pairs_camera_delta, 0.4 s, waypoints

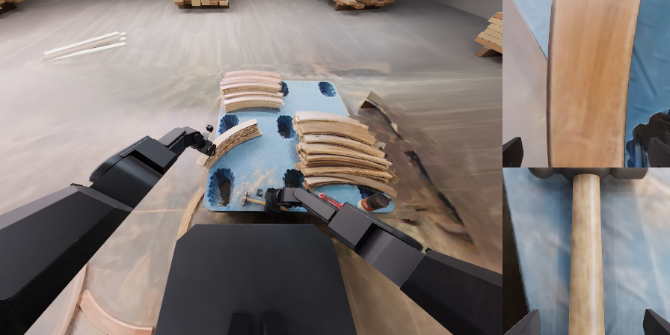R 67 177 715, -50 32 80, 23 -84 48, 64. L -235 -92 766, 13 27 95, 88 42 -24, 77. Base. Camera 865, 1 -50 -87

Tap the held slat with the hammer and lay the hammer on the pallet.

R: position x=+0 y=+0 z=+0 grip=+2 | L: position x=+2 y=-1 z=+0 grip=+1 | base forward=+0 left=+0 turn_left=+0.0
